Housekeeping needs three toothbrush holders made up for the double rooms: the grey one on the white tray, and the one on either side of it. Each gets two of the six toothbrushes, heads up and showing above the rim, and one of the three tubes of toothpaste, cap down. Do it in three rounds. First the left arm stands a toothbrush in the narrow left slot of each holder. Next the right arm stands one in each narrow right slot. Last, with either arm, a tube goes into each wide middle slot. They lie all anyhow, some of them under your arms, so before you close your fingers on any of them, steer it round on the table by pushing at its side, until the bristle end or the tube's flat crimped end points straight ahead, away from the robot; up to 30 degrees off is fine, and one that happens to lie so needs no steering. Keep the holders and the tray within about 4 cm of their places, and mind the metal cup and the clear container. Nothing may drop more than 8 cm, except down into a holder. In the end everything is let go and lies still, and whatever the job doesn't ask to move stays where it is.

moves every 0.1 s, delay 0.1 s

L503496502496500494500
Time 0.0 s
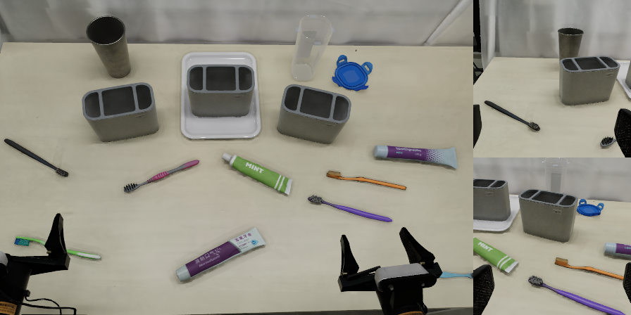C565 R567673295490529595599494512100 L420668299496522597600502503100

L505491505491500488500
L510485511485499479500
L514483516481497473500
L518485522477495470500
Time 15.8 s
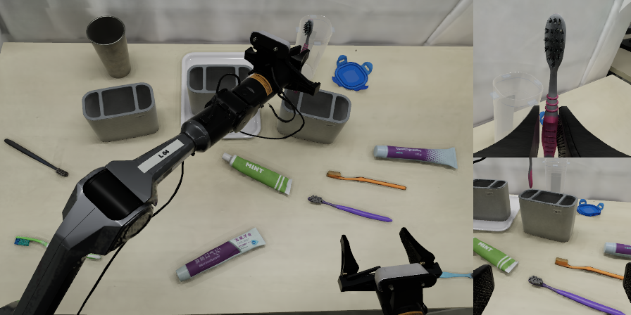C565 R567673295490529595599495512100 L540664386564520574576485437011

L501543498
L501547495499501500490
L501550493
L501546493
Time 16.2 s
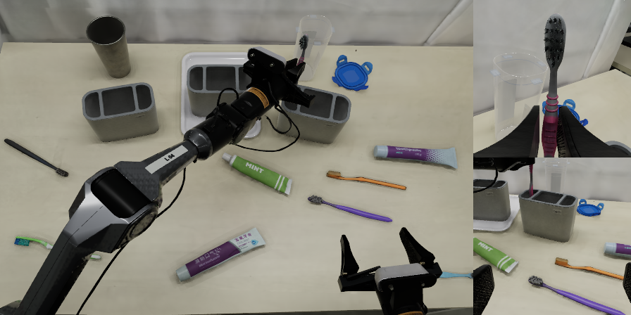C565 R567673295490529595599495512100 L540675385565518574576484437011

L501541493
L501529494
L501518496
L501512497
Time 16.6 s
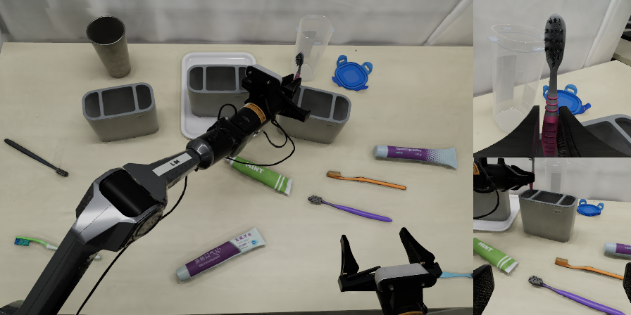C565 R567673295490529595599495512100 L540684384565518574576484437011

L500509498
L500510498
L500510498
L500510498
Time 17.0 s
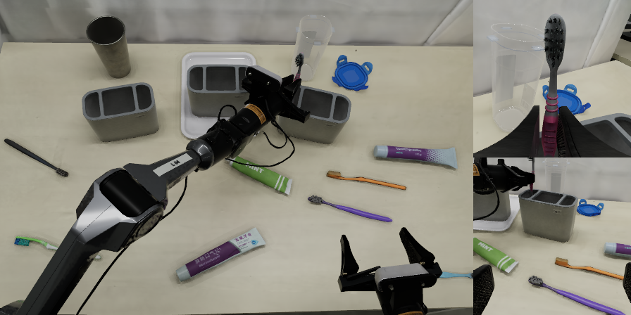C565 R567673295490529595599495512100 L540685384565518574576484437011

L500508498
L501505499
hold
hold
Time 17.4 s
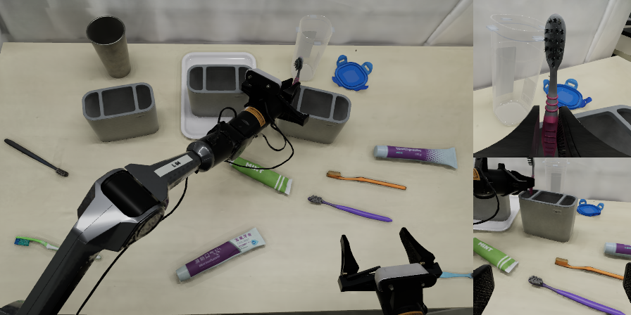C565 R567673295490529595599495512100 L540687383565520573576484437011

hold
L500498500
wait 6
L499499500500501500540
L499498499500501500540
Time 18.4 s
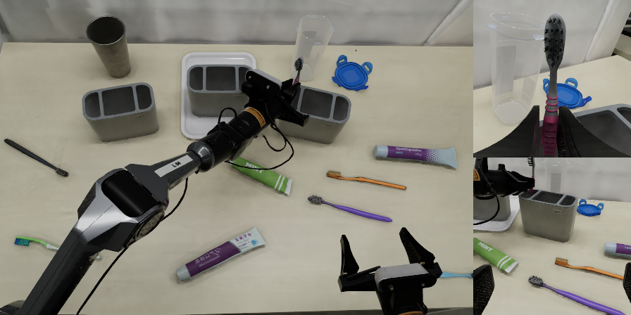C565 R567673295490529595599495512100 L540687383565520573576484437015

L499499499500500500531
L498499500500500500511
L498499501
L498499501
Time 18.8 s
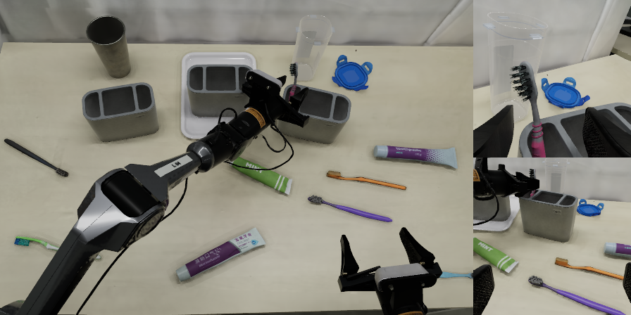C565 R567673295490529595599495512100 L540687383566520573575484436050

hold
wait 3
L490496490499500501500
L481491480498500502500
L462485475493497505500
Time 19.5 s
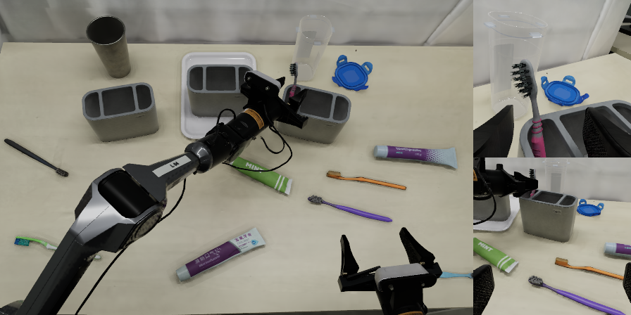C565 R567673295490529595599495512100 L539687380566521572575484436050

L448481476489495507500
L432484485484491508500
L422490493481488508500
L417499497480485507500
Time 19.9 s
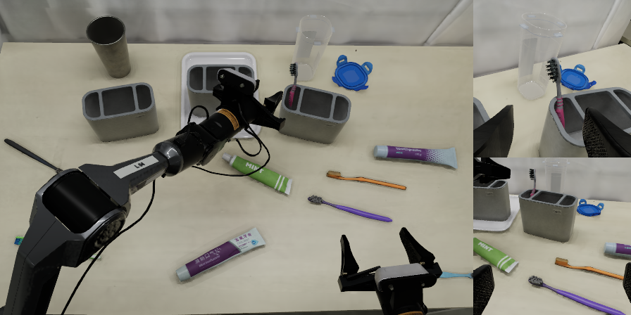C565 R567673295490529595599495512100 L521679374560533573580482443050

L417504496480484507500
L418507492481484505500
L418509489481483504500
L418511484481482502500
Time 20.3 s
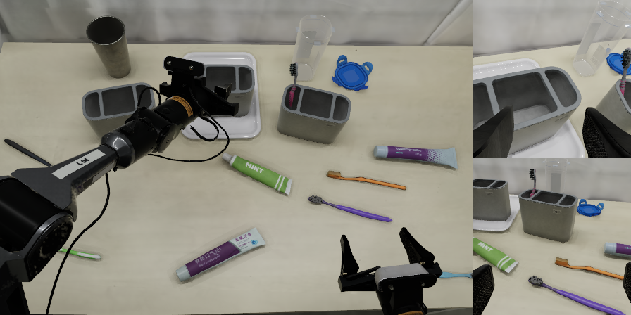C565 R567673295490529595599495512100 L494677374543551574590479462050

L419512481481482502500
L421514476480481500500
L423515472480481500500
L426517466480480499500
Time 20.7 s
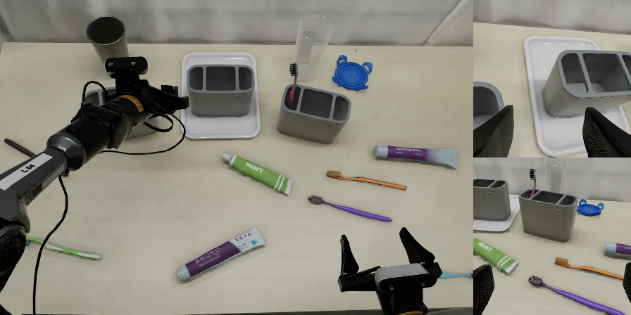C565 R567673295490529595599495512100 L466678369526565571596476486050

L427519462480479499500
L430520457480478498500
L431521454479478498500
L435521449479478497500
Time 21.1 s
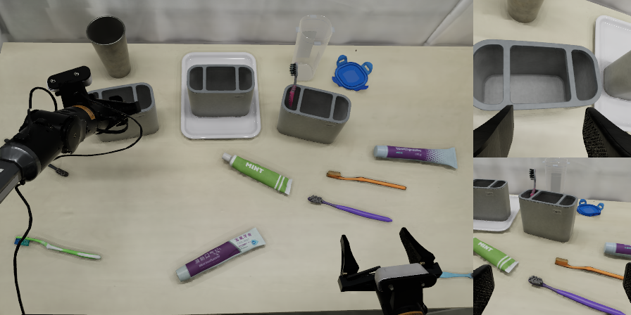C565 R567673295490529595599495512100 L441681358511578562596475515050

L439522445478477497500
L444523439477476495500
L448523435477475494500
L454524430476474493500
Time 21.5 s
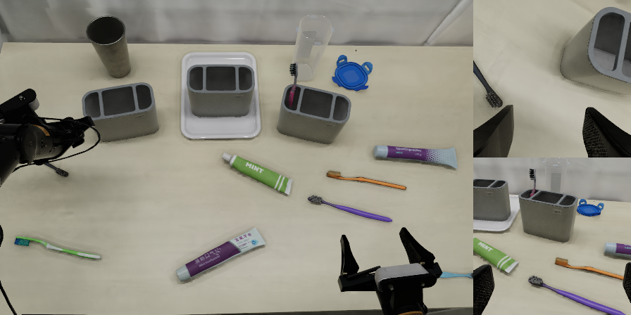C565 R567673295490529595599495512100 L420687342499589545587479545050

L459525428476473493500
L467528426475472491500
L472531424476472490500
L482535433479476491500
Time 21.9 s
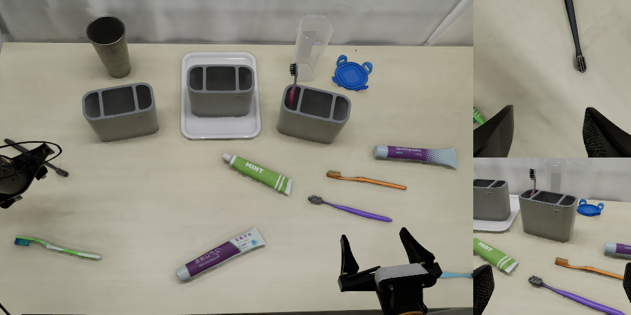C565 R567673295490529595599495512100 L405694320495598521566487574050

L490539443482480492500
L497536462487487494500
L500534476491493496500
L501522489495497498500
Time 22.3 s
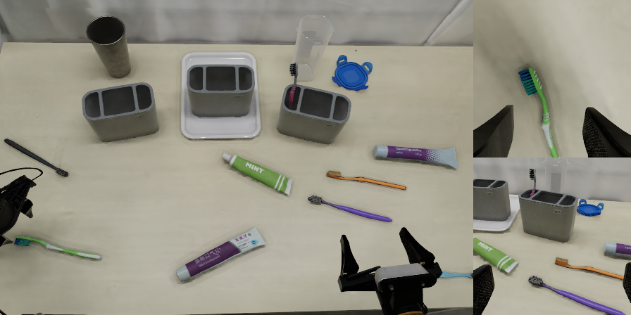C565 R567673295490529595599495512100 L400704304498600504548497588050

L501513494497499498500
L502507495497499498500
L502505495497500498500
L503505495497500498500
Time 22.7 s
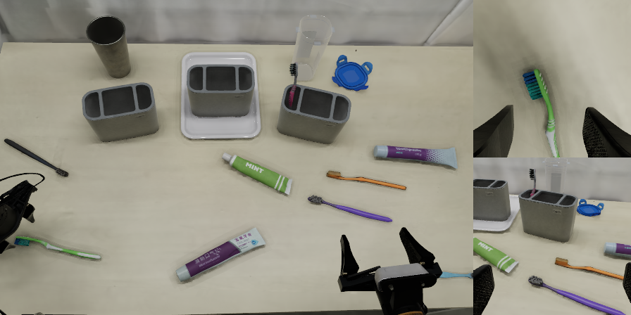C565 R567673295490529595599495512100 L400707303499600503547498588050

L503505495497500498500
L503504495497500499500
L502503497
L501501498
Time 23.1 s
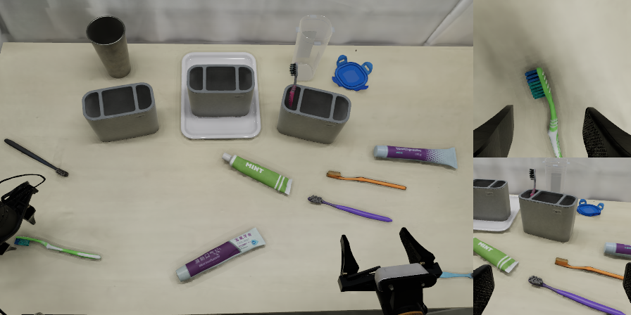C565 R567673295490529595599495512100 L400708302499600502547499588050

hold
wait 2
L502510496
L504519494
L504526494
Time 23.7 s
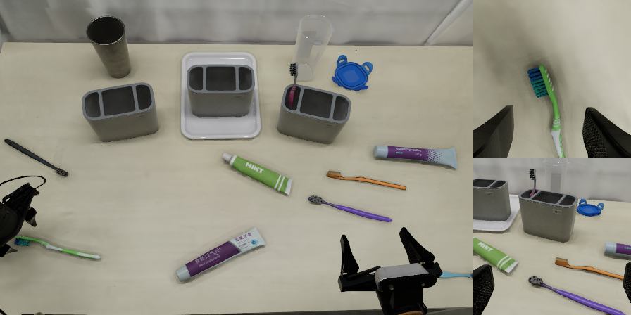C565 R567673295490529595599495512100 L401710301500600500546500589050

L501526499
L500520505
L500513508
L501506514502502501500
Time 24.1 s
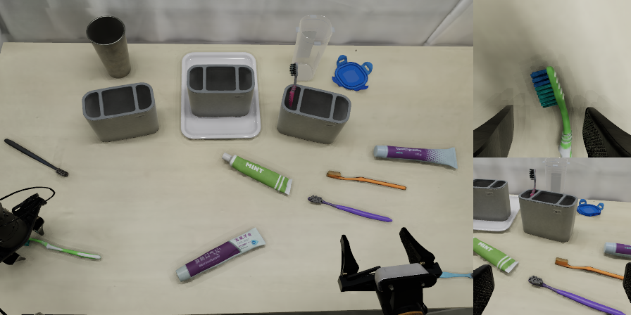C565 R567673295490529595599495512100 L402718300500600499546501589050

L503502518502504500500
L506500528502514501500
L510498535502523501500
L518498538502532501500
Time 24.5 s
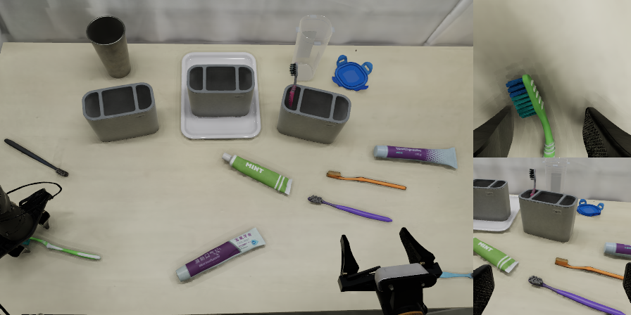C565 R567673295490529595599495512100 L403719305500600500553500585050

L523498538501537500500
L530498534500539500500
L534498531500539500500
L539498525500538500500
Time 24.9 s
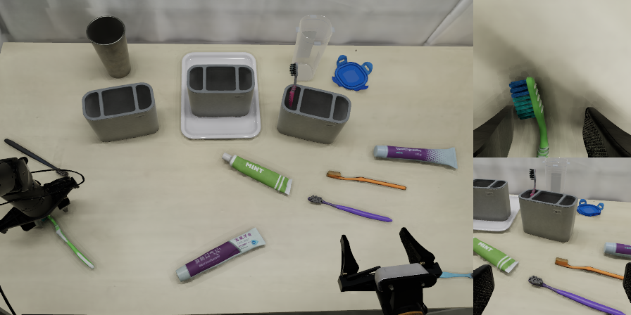C565 R567673295490529595599495512100 L411719316499600501582500557050

L542498520500538500500
L541498514500535500500
L540499510500533500500
L533499506501525499500
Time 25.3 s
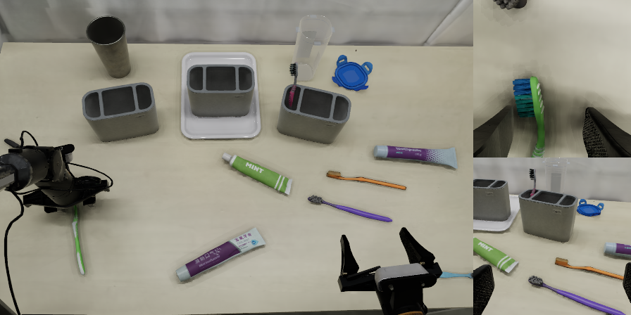C565 R567673295490529595599495512100 L424719322499600500598500519050

L527498504501518499500
L512498499501510499500
L501498495501505500500
L493499482
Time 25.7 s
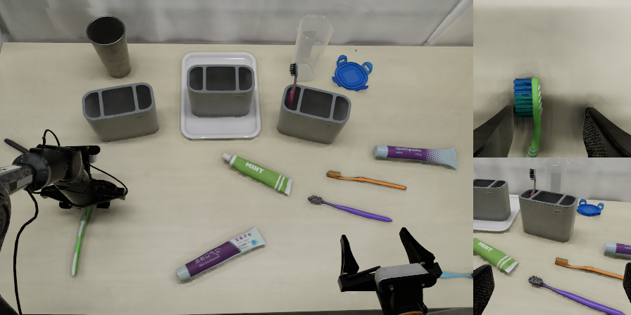C565 R567673295490529595599495512100 L430719321500600500600500499050

L490498470
L491498469
L494498472
L497498485
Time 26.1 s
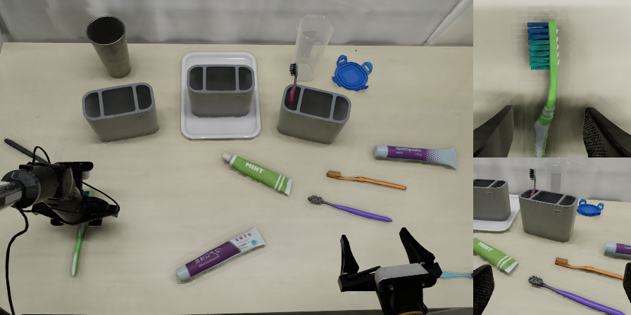C565 R567673295490529595599495512100 L427720311500600498600500498050

L499498496
L499497503
L500497504
L500497504
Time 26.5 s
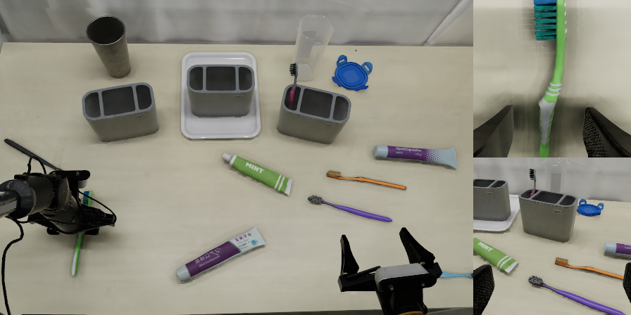C565 R567673295490529595599495512100 L427720308500600498600500498050

L500498504
L500498503
L500499502
hold
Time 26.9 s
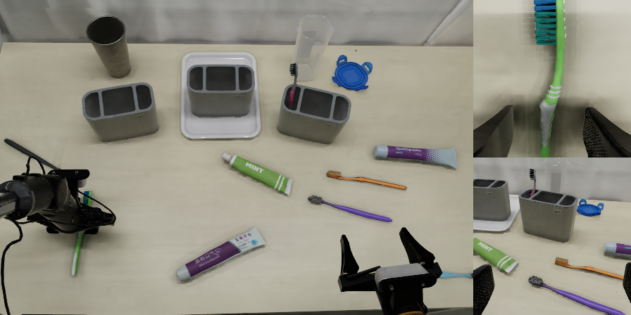C565 R567673295490529595599495512100 L427719309500600500600500497050

hold
hold
L499500502499500500460
L498500504499501500460
L498500504499501500465
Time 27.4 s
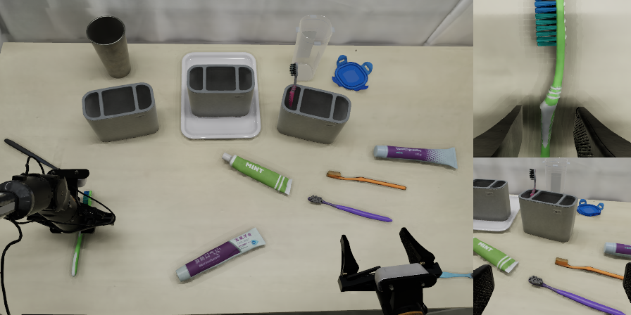C565 R567673295490529595599495512100 L426719309500600501600500497026

L499500503499501500484
L500501501499500500490
L500501501499500500490
L504489512503501500490
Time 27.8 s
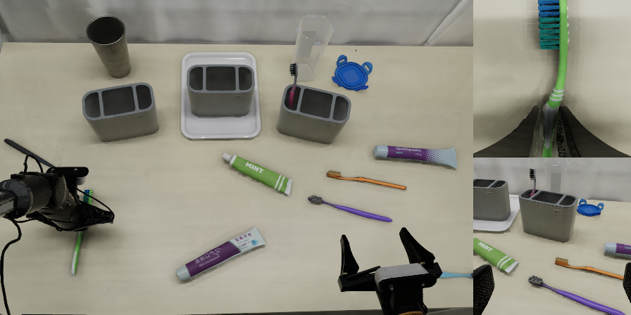C565 R567673295490529595599495512100 L426719310500600502600500497011

L507476522507502499490
L516464543515504499490
L524458557522506498490
L532456564526506497490
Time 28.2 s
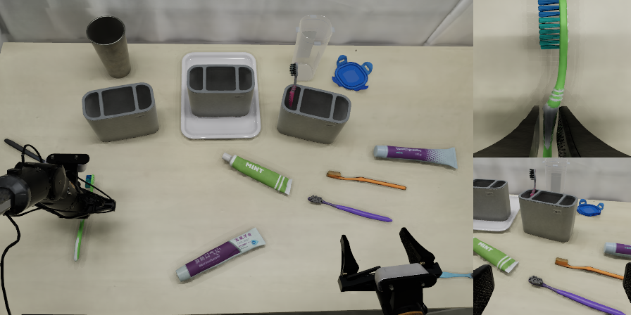C565 R567673295490529595599495512100 L429712318501599512600499494011

L536454567529506496490
L541451566530506494490
L544448565530507493490
L546444560529507492490
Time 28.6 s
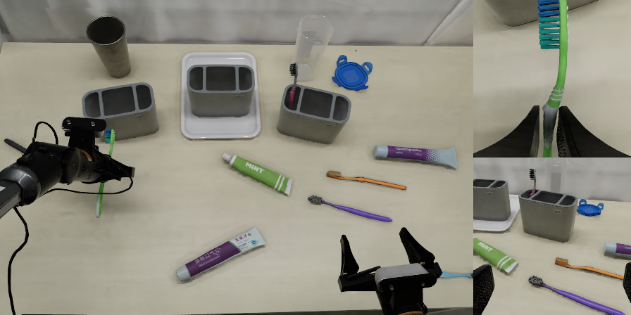C565 R567673295490529595599495512100 L441699338508591539599497485011

L549441557529507491490
L550439552528507491490
L552438548528507490490
L548443541525506490490
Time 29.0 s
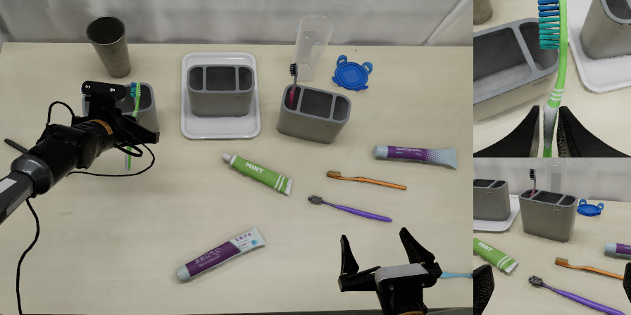C565 R567673295490529595599495512100 L457681356521574564597493476011

L544448536522505491490
L533460529516504493490
L525469524512503495490
L515481515507502497490
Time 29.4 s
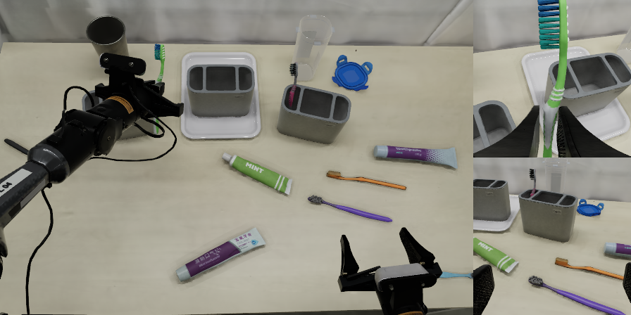C565 R567673295490529595599495512100 L469667367531557576595490469011

L509490509504501498490
L506494505503501499490
L505495503
L505495503
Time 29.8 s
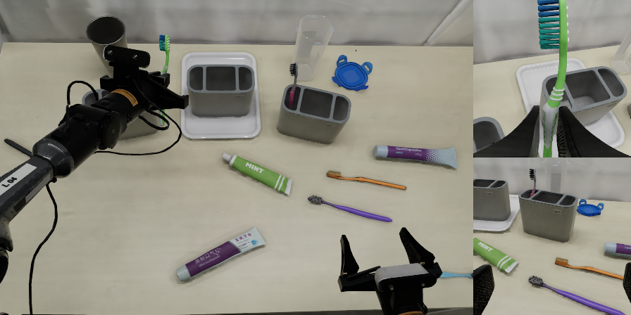C565 R567673295490529595599495512100 L471665369532554578594489468011

L505495503
L504496503
L502497502
L501498501
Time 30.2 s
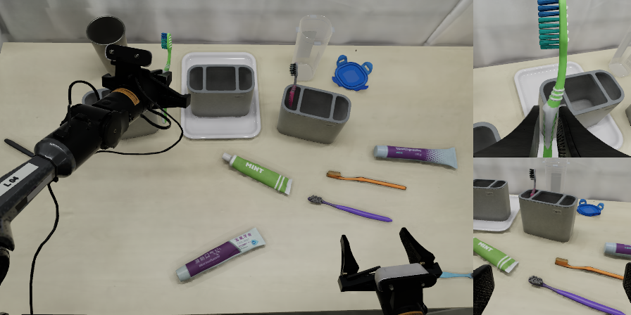C565 R567673295490529595599495512100 L472664370533552579594489467011

hold
hold
hold
L505493513504500498490
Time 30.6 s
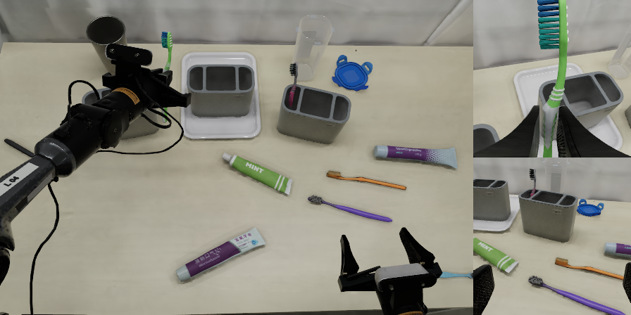C565 R567673295490529595599495512100 L473663370533552579594489467011

L510486526508499496490
L515481540513500494490
L518478547515500493490
L518483547517501492490
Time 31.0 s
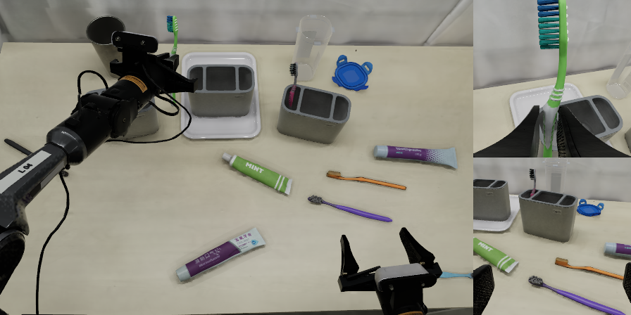C565 R567673295490529595599495512100 L476659379535543583594488467011

L518488544517501493490
L514499534514501494490
L509507527510500496490
L505518518506500497490
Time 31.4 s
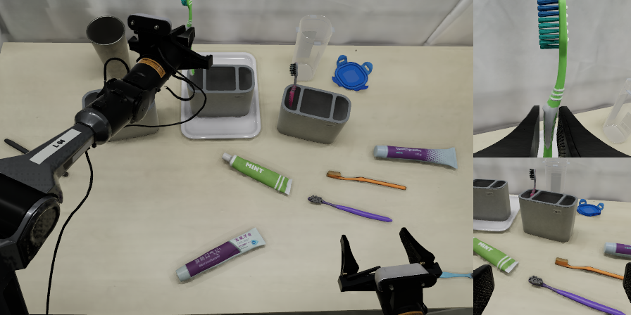C565 R567673295490529595599495512100 L483658393539525589592486464011

L503526512503500499490
L501529506
L500529503
L499531499
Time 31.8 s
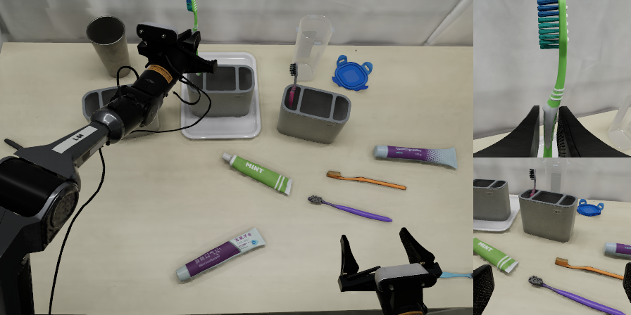C565 R567673295490529595599495512100 L485666397539521589592486463011

L499534496
L500538494
L501539493500501500490
L501535493
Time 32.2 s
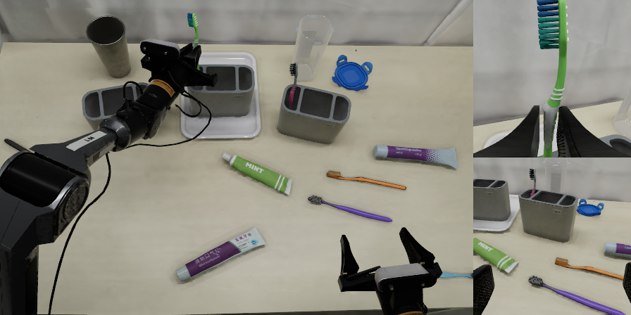C565 R567673295490529595599495512100 L485677396539521590592486463011

L500531493
L500519495
L500510496
L500503497
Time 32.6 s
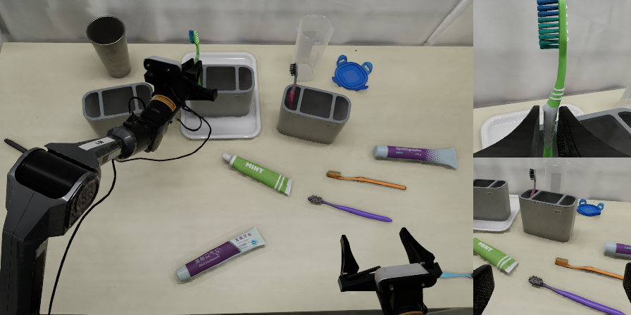C565 R567673295490529595599495512100 L485686394540520589592486462011

L500502498
L499503498
L499503498
L499502498
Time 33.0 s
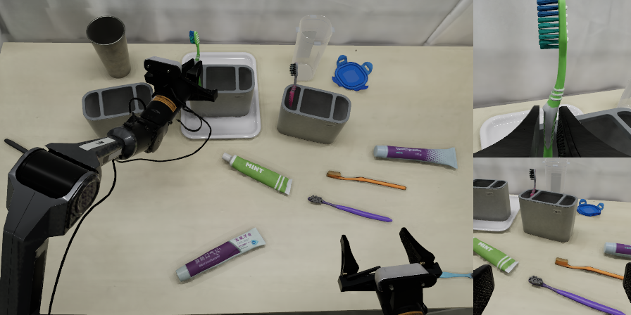C565 R567673295490529595599495512100 L485686394540520589591486462011

L499501499
hold
hold
hold
L499499499500500500540
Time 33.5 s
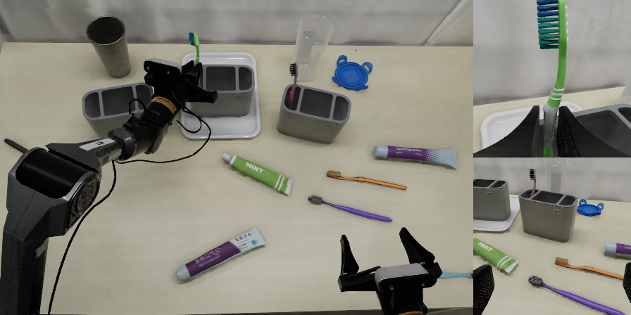C565 R567673295490529595599495512100 L485687394540521589591486462011

L499499498500500500540
L499499499500500500531
L500497500500500499511
L500496500
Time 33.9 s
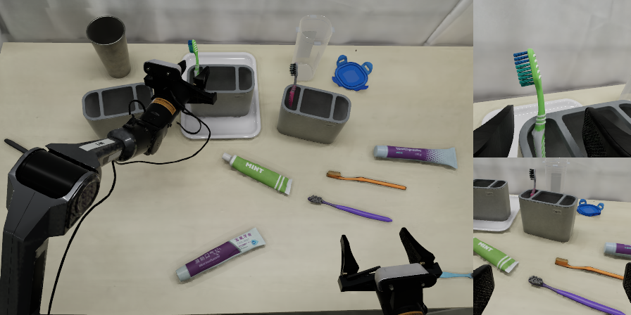C565 R567673295490529595599495512100 L485688393540522589592486462050

L500496500
L500496500
L500497500
hold
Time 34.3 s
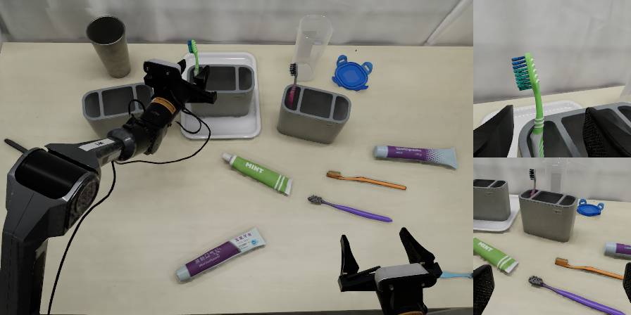C565 R567673295490529595599495512100 L485687393540521589591485462050

hold
hold
hold
L493495486499500501515
L487490471498500502515
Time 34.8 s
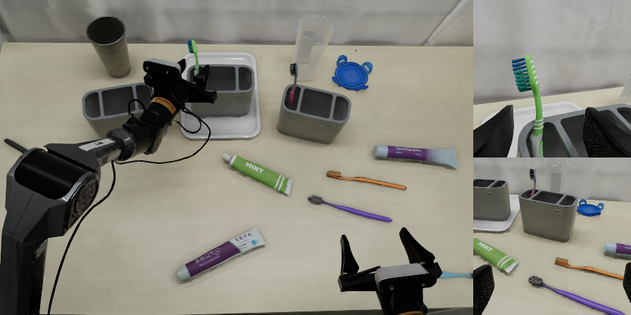C565 R567673295490529595599495512100 L485686393540521589591485462054

L472484462493499510508
L461481460489499517500
L446483467487499527500
L436489473486500534500
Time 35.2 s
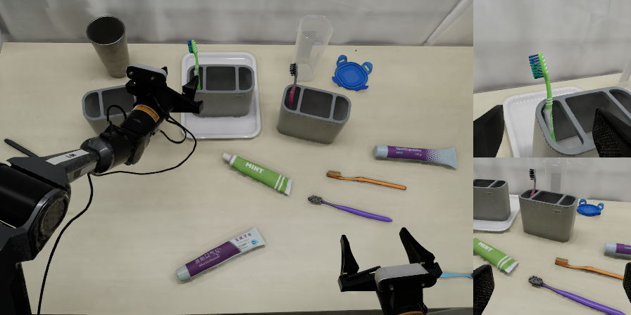C565 R567673295490529595599495512100 L476679381537531588593492464065

L431497478485502538500
L430501480485504540500
L430505481484507540500
L431505484484509539500
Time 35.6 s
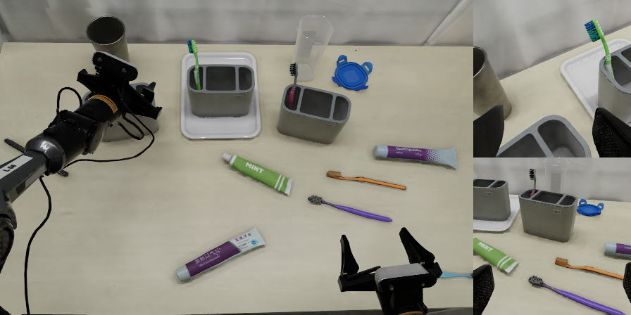C565 R567673295490529595599495512100 L453675375521554582589525461065

L433505487482513536500
L434505488481515533500
L436508489479516530500
L436510490477518529500
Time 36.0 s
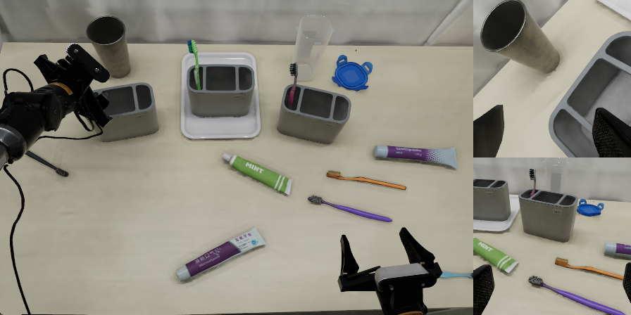C565 R567673295490529595599495512100 L430676372505572569567550444065

L436516491474520526500
L434523489471522523500
L436531485469524518500
L437537481468525514500
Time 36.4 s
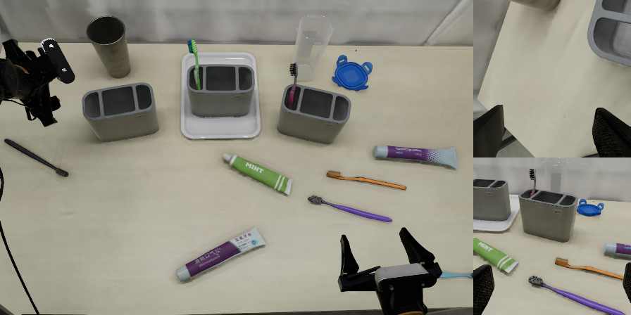C565 R567673295490529595599495512100 L408678371494586550537549421065

L445548474467526508500
L451557468466525503500
L468561464469520498500
L482560464474515495500
